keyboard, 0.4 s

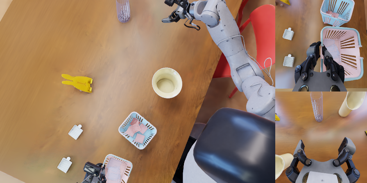R 141 1145 623, -71 61 35, 44 0 90, 121. L -160 1234 -106, 31 65 69, 93 -5 -36, 2. Camera 1368, 0 98 19, 100 0 0

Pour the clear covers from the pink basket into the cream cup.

L> d7 r12 w18 i1 e2 j2 x2
